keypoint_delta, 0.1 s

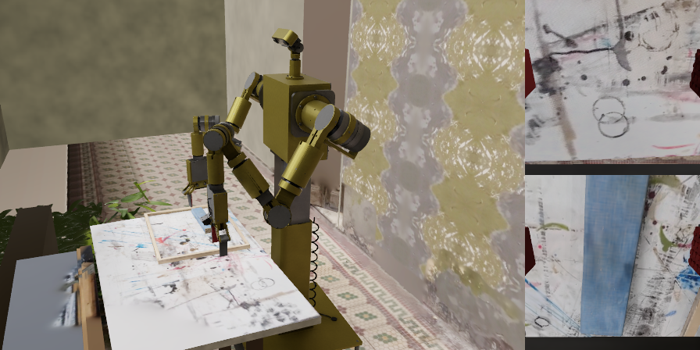R -258 783 1788, 1 100 0, 87 -1 49, 83. L -132 703 1263, 1 100 -1, -34 1 94, 83. Base. Camera 859, 0 34 94, 100 0 0

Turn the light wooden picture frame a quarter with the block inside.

R510502490496499505502501494 L500500500 B500500500
